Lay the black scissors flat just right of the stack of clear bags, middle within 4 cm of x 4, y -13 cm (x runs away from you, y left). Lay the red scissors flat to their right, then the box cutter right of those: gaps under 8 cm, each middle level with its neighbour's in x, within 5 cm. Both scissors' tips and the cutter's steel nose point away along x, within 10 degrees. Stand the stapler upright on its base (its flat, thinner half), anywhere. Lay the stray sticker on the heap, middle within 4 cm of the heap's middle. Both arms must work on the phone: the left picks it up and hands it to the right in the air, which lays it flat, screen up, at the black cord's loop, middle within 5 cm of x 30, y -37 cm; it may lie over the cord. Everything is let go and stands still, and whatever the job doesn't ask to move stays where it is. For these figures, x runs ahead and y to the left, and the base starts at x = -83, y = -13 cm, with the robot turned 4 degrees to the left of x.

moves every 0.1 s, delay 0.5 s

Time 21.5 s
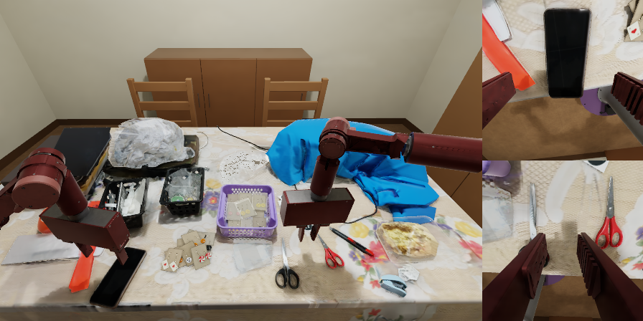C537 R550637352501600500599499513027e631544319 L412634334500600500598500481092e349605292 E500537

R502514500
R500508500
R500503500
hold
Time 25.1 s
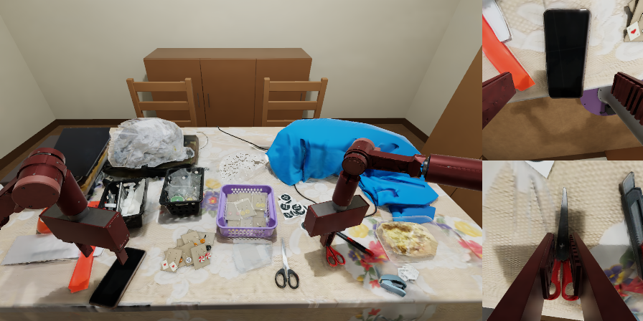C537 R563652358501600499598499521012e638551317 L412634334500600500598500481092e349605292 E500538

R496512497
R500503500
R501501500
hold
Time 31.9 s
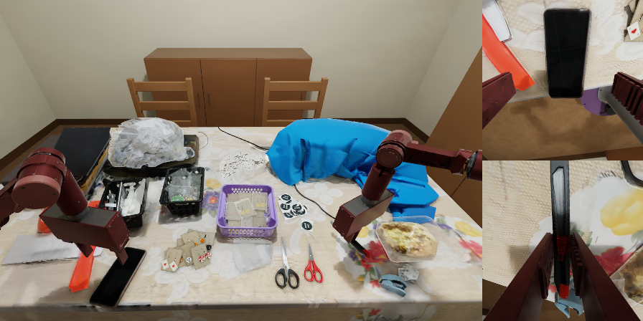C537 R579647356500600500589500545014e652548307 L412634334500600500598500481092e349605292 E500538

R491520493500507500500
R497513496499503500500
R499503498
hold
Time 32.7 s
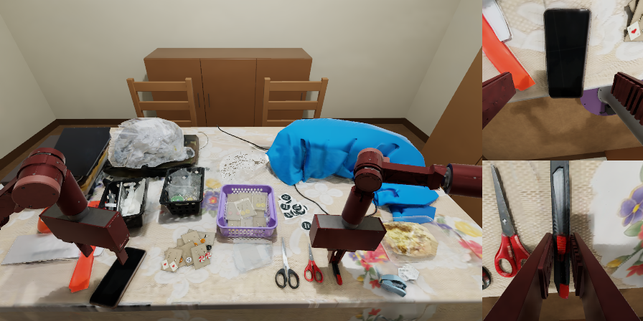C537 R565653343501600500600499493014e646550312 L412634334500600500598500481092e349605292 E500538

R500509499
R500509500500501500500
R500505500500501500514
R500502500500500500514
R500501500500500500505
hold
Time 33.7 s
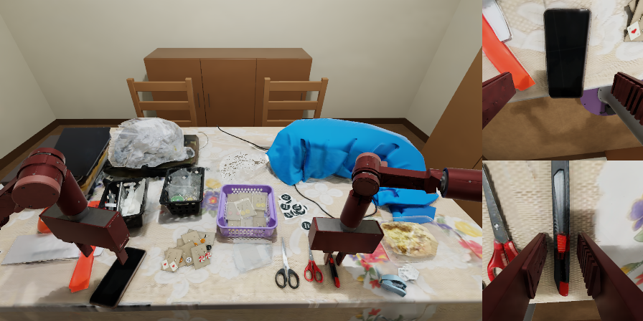C537 R565656344501600500600499493027e645551313 L412634334500600500598500481092e349605292 E500538

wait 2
R500488500
R500476500
R503462499500501500500
R506453498500502500500
R523462490498509501514
R538474483496515502514
R546487480495517502517
R549497478495518502514
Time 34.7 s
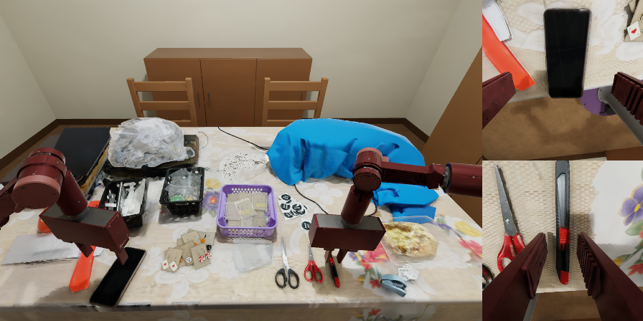C537 R565648343501600499600499493027e647548311 L412634334500600500598500481092e349605292 E500538

R550500477495518501517
R549500478495518501513
R536509484496514502508
R524517489498509501505
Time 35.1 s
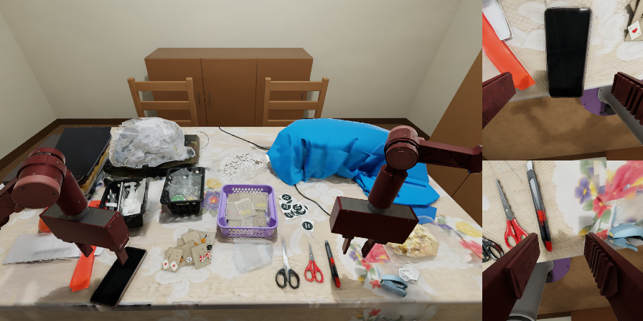C537 R578635337498600495597501474051e659542299 L412634334500600500598500481092e349605292 E500538

R511517494499504500500
R503515498
R500508500
R500502500
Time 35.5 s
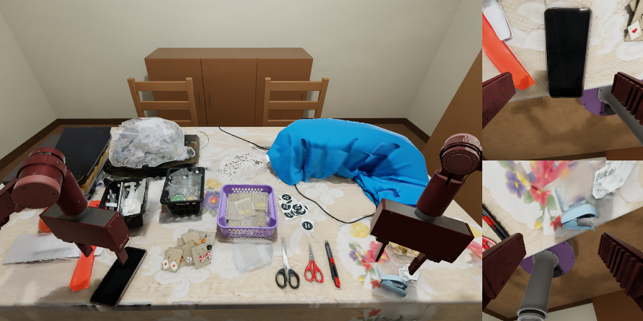C537 R598636329494599489587500451070e671543284 L412634334500600500598500481092e349605292 E500538

hold
hold
R499512500500499500500
R498523501500498501500
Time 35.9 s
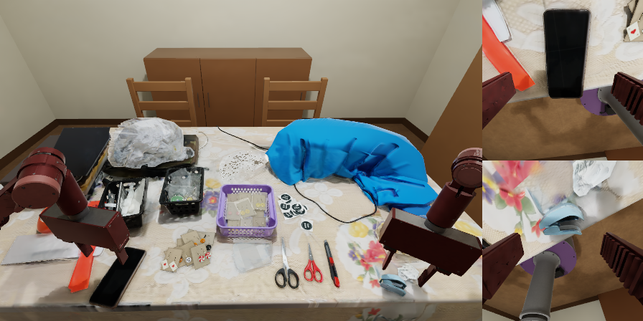C537 R600642327493599488585499448072e674544280 L412634334500600500598500481092e349605292 E500538

R498527500
R499527499
R500520499
R500514500
R500507500
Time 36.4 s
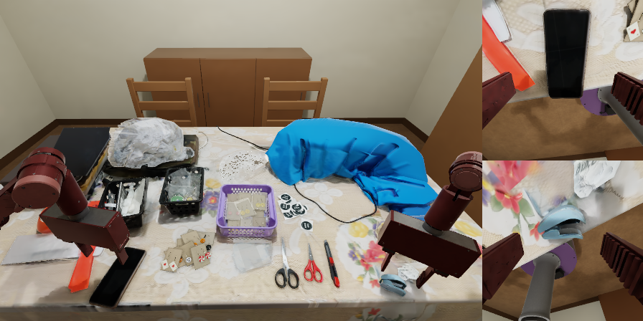C537 R600645327493599488586500449072e674545281 L412634334500600500598500481092e349605292 E500538

R500502499
R500501499500500500495
R500500500500500500495
R500500500500500500491
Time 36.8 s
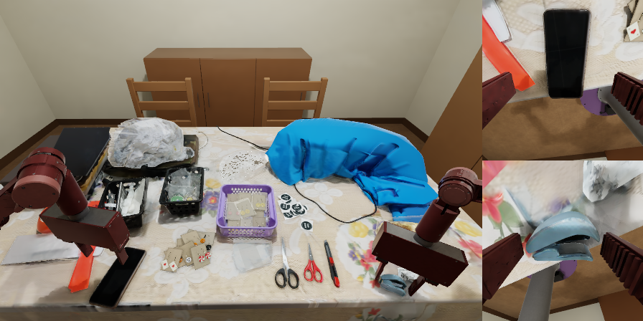C537 R600655327493599488586500449072e673548283 L412634334500600500598500481092e349605292 E500538

R500500500500500500491
R500500500500500500491
R500500500500500500491
R500500500500500500491
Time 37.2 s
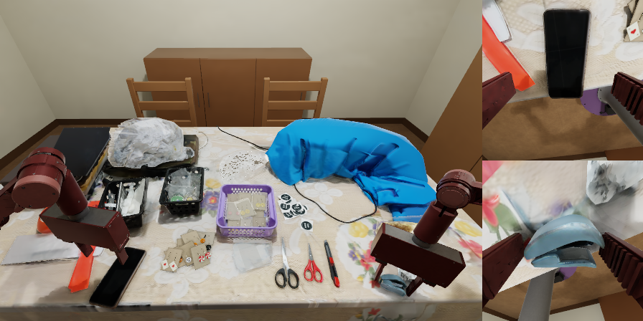C537 R600656327493599488586500449069e673549283 L412634334500600500598500481092e349605292 E500538

R500500500500500500495
R500500500500500500495
R500500500500500500495
R500500500500500500506
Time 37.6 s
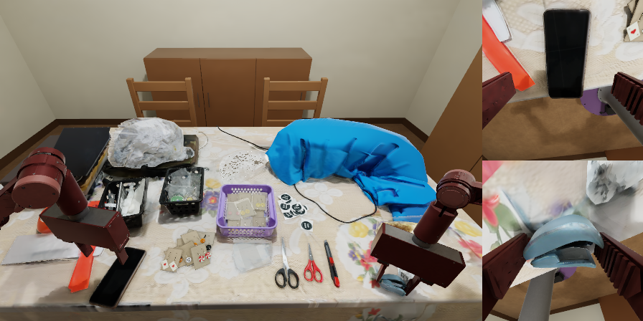C537 R600656327493599488586500449059e673549283 L412634334500600500598500481092e349605292 E500538

hold
hold
R497488500
R495476501
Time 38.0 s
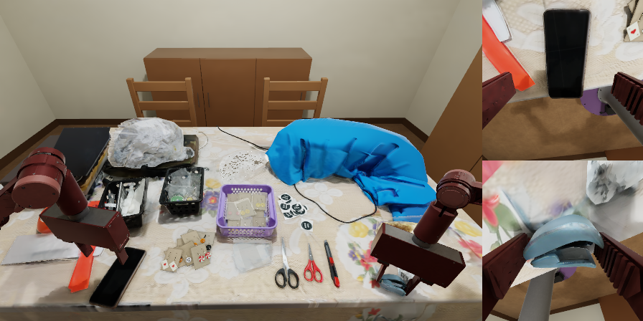C537 R600656327493599488586500449059e673549283 L412634334500600500598500481092e349605292 E500538

R492472512508501493500
R489472523516503487500
R490483529522502484500
R491495531524502482500
R492498533525502481500
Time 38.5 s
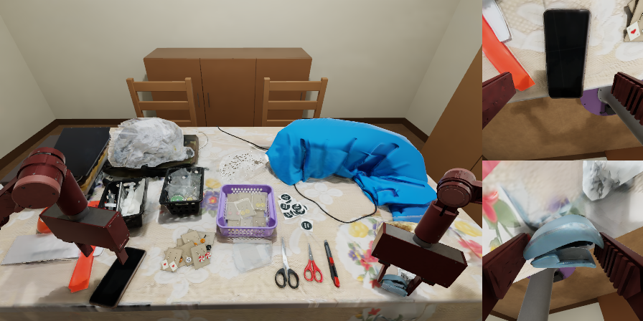C537 R599652327493599487586500449059e671547285 L412634334500600500598500481092e349605292 E500538

R491499533525503481500
R490499533525503481500e435498554
R490499532524502480500e428506551
R488499531524502480500
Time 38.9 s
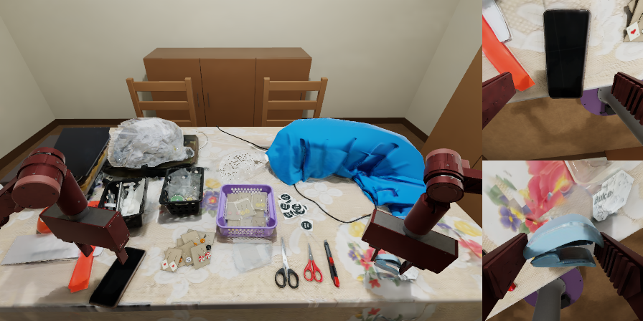C537 R596644337512598513583497444059e665542292 L412634334500600500598500481092e349605292 E500538

R490499530525503480500
R490502528523503481500
R488506527522502482500
R492515518515502488500
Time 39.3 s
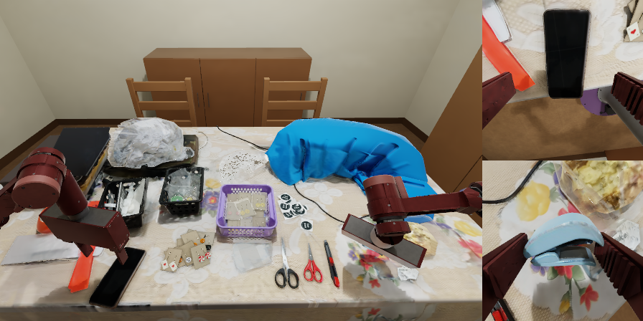C537 R593643353544575549577496437059e638542315 L412634334500600500598500481092e349605292 E500538

R494525507507501495500
R497516502502500498500
R499504500
hold
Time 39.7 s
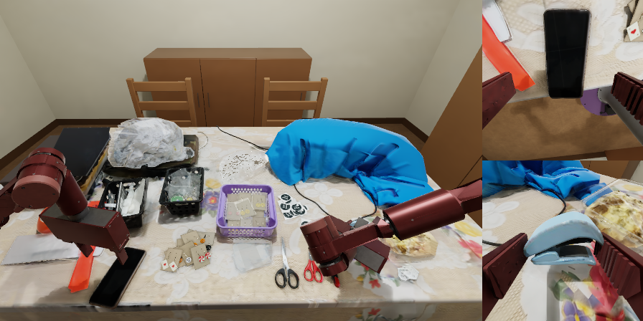C537 R590643366564537567572498431059e612554327 L412634334500600500598500481092e349605292 E500538

hold
hold
hold
R500504500
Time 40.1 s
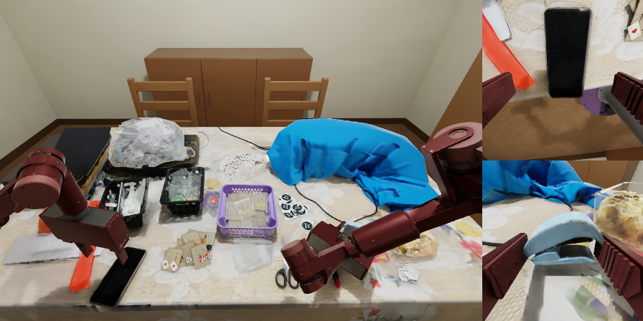C537 R589650368567530568572499430060e602564329 L412634334500600500598500481092e349605292 E500538

R500508500
R500509500501500500500
R500509499
R500505499
hold
R500501500501500500523
R500501500501500500523
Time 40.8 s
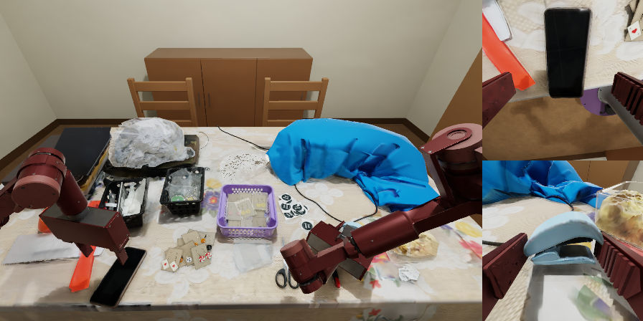C537 R589652368567530568572499430060e602565329 L412634334500600500598500481092e349605292 E500538

R500500500500500500508
hold
hold
hold
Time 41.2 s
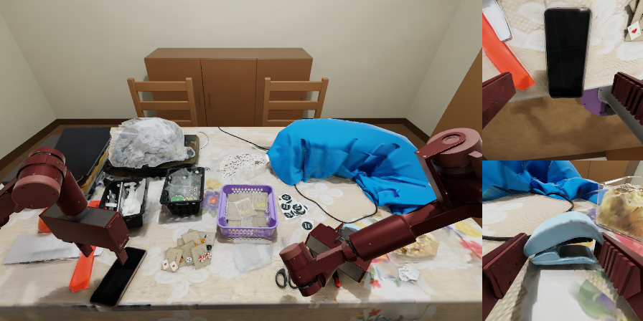C537 R588653368566529569572500430075e601567328 L412634334500600500598500481092e349605292 E500538

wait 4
R497489496
R494479493
R487468492495499503500
R481461492491498505500
R478473502485494510495
R477488510478491514495
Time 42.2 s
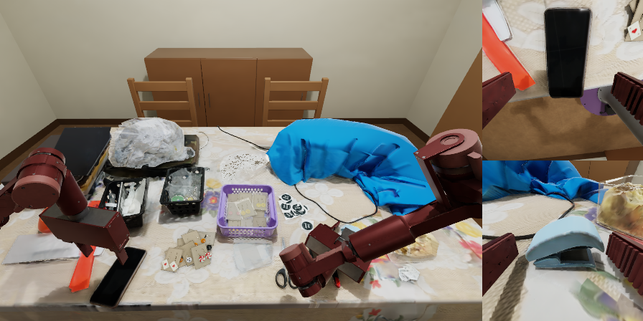C537 R588652367567529569572499431082e601564329 L412634334500600500598500481092e349605292 E500538

R478494513476492515491
R478497513476492515492
R479497513476491515491
R479497513475492516493
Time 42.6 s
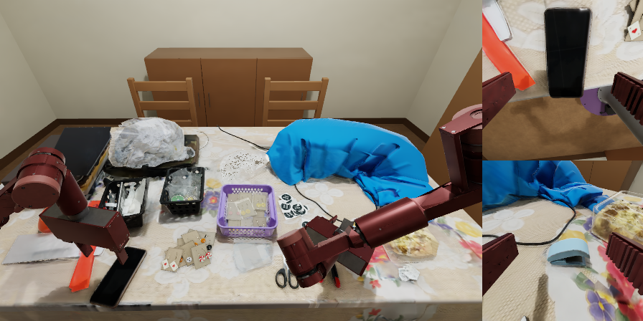C537 R581640365562540567575496434081e604555328 L412634334500600500598500481092e349605292 E500538

R479496514476492516492
R479498512476492515494
R479499512475493515493
R478499511476493515494
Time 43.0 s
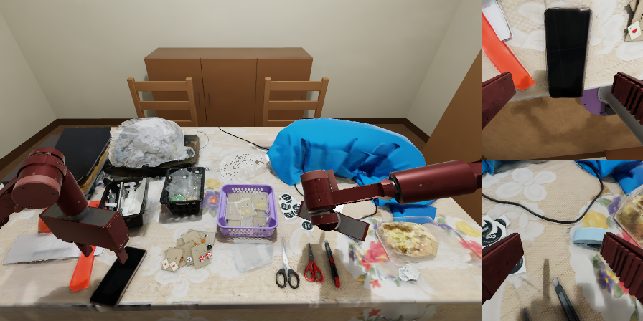C537 R571639369541574553585490448070e620542324 L412634334500600500598500481092e349605292 E500538

R483507508482494511495
R487516505487496508500
R493517503494498504500
R498515500
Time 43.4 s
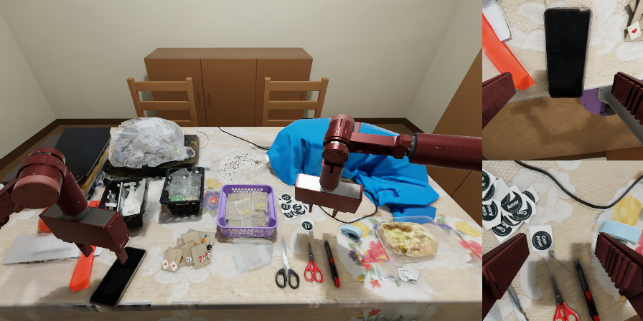C537 R561637375517596524593493464060e629543321 L412634334500600500598500481092e349605292 E500538

R499508500
R500502499
hold
hold
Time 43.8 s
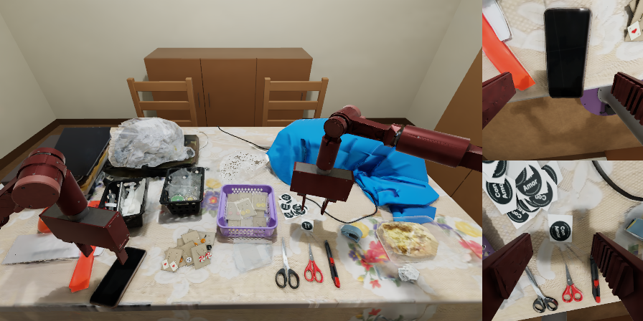C537 R556641379501600500596499472054e626551323 L412634334500600500598500481092e349605292 E500538

R500511499
R500523497
R500528497
R500528499
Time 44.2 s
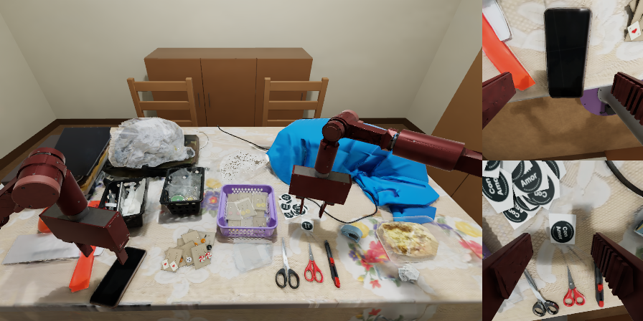C537 R555643378500600500596500472054e626554323 L412634334500600500598500481092e349605292 E500538

R500521499
R500514499
R500507500
R500502500
R500500500499500500495
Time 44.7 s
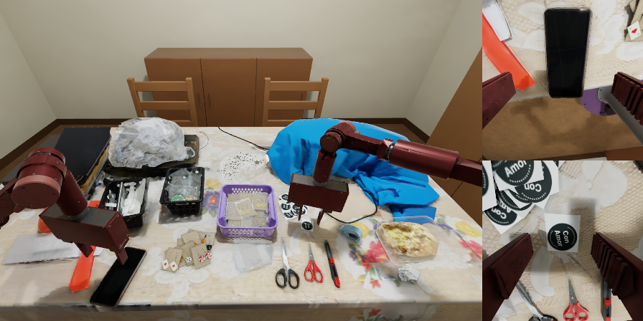C537 R555652378500600500596500472054e625557323 L412634334500600500598500481092e349605292 E500538

R500500500499500500495
R500501499500500500493
R500500499500500500493
R500500500500500500493
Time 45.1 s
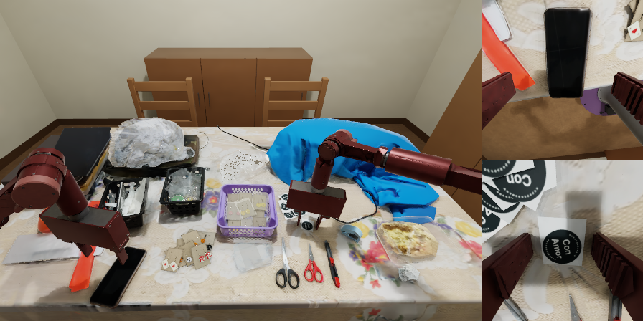C537 R555658377500600500596500472054e625560323 L412634334500600500598500481092e349605292 E500538

R500500500500500500493
R500500500500500500493
R500500500500500500493
R500500500500500500493
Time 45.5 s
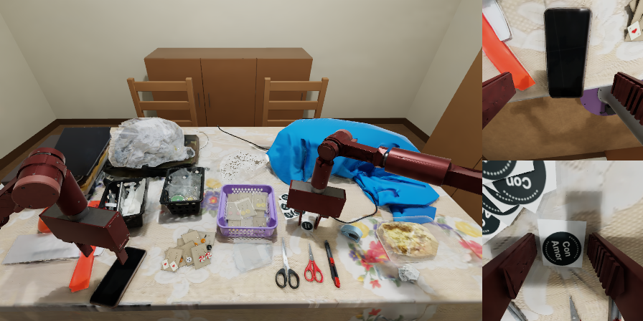C537 R555658378500600499596500472044e624560323 L412634334500600500598500481092e349605292 E500538

R500500500500500500495
R501500500500500500495
R500500500500500500507
hold
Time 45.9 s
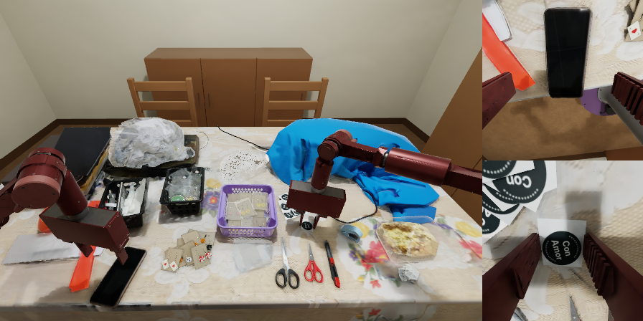C537 R555658378500600499596500472038e624560323 L412634334500600500598500481092e349605292 E500538

hold
hold
R500490500
R500481500
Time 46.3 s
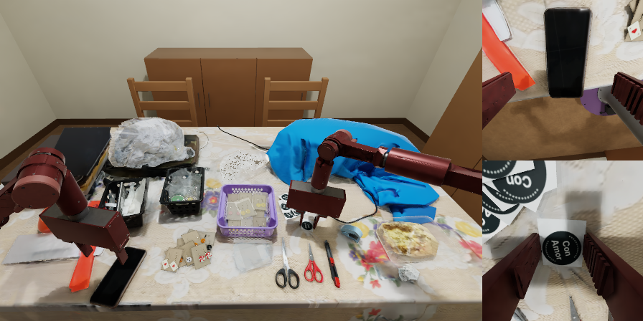C537 R555658378500600499596500472038e624560323 L412634334500600500598500481092e349605292 E500538

R498479509
R495479518
R494489525
R491498531
R490500532
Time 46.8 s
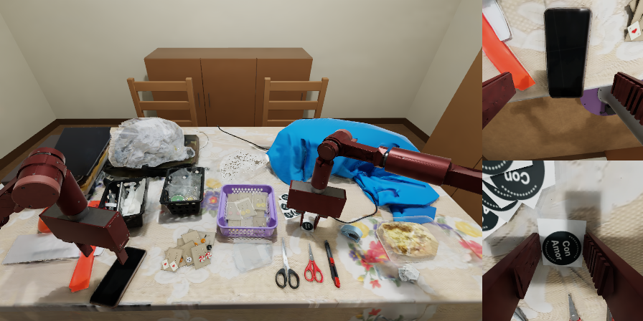C537 R555656377501600499596499473038e624559324 L412634334500600500598500481092e349605292 E500538

R490500531
R492508521
R495515512
R498510506
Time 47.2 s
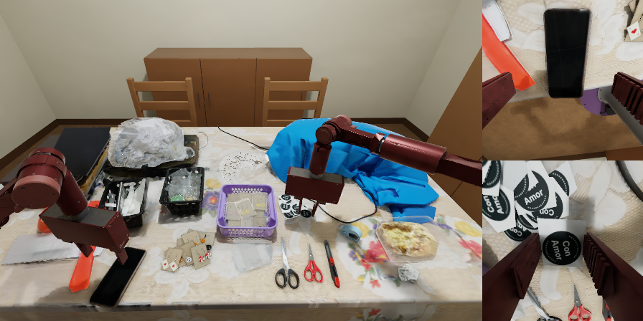C537 R553649386500600499596499472038e618557325 L412634334500600500598500481092e349605292 E500538

R499503501
hold
hold
R500503500
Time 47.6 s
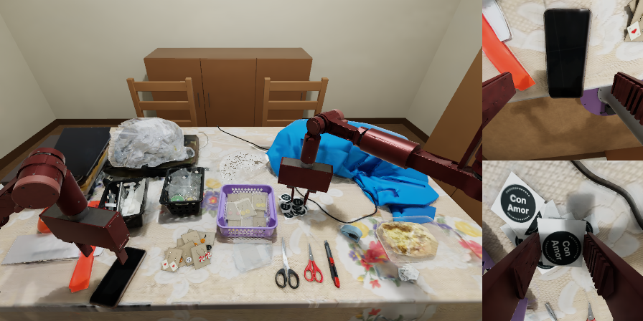C537 R550652398500600499596500472038e606559328 L412634334500600500598500481092e349605292 E500538

R499506500
R499505500500500500514
R500502500500500500513
hold
hold
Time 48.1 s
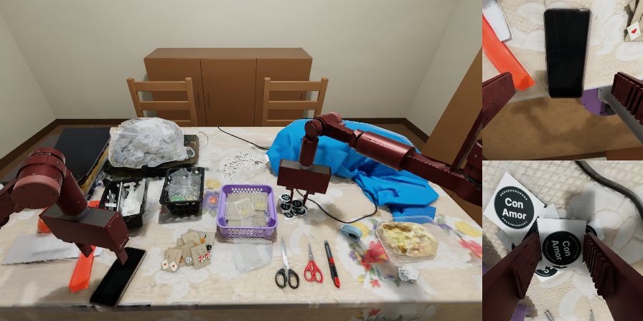C537 R550653398500600499596499472038e605560328 L412634334500600500598500481092e349605292 E500538

hold
hold
hold
hold
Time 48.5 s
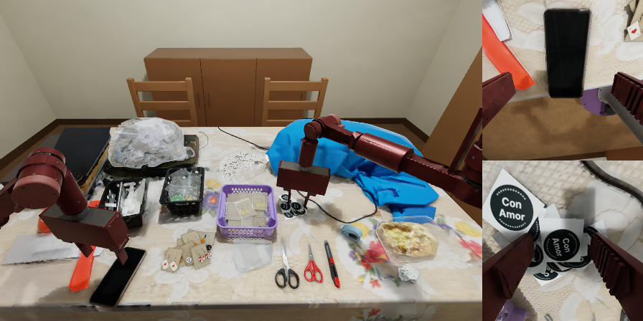C537 R549654398500600499596499472051e604561328 L412634334500600500598500481092e349605292 E500538

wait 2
R500488500
R500476500
R499463500
R498453499501498500500 Le493492500
R491451491503491501504 Le492490500
R485452484504485502500
R477462476506478503509
R473472471508473504507
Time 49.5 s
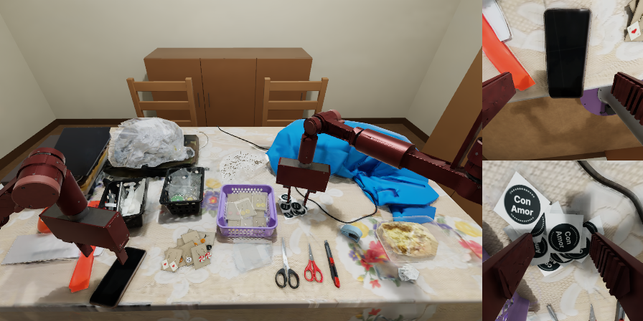C537 R549646398501600499596499473051e605557328 L412634334500600500598500481092e349605292 E500538

R470480467509471504509
R470485467509471503507
R471487467508471503509 Le494492500
R471487468508472504507 Le494492500
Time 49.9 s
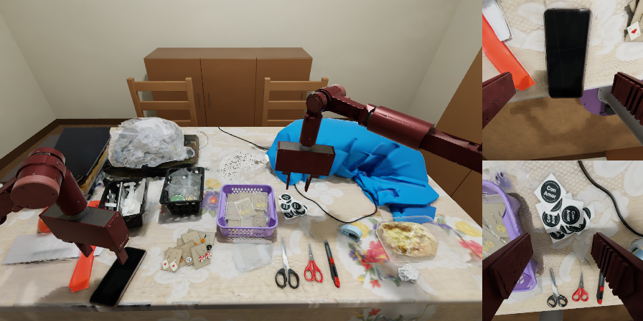C537 R542626391498600505600503495060e611548327 L412634334500600500598500481092e347603292 E500538

R470487467508472504509
R470487467509471503507
R471488468509472503509 L503507503
R471488467508473504507 L505513507
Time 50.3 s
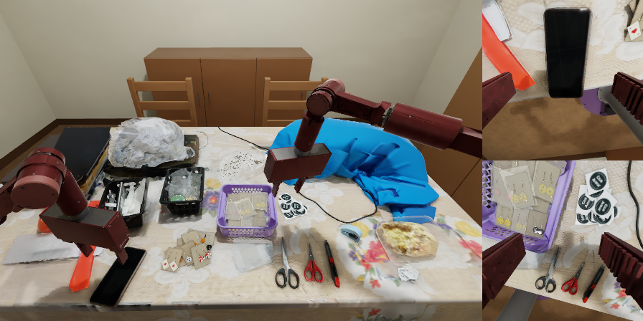C537 R529620376488598514592506539073e619544324 L412634334500600500598500481092e347603292 E500538

R476499479505480503505 L504515507
R481511488503487501500 L503514506500501499500
R488514495502494501500 L502512503
R494513501 L501511501
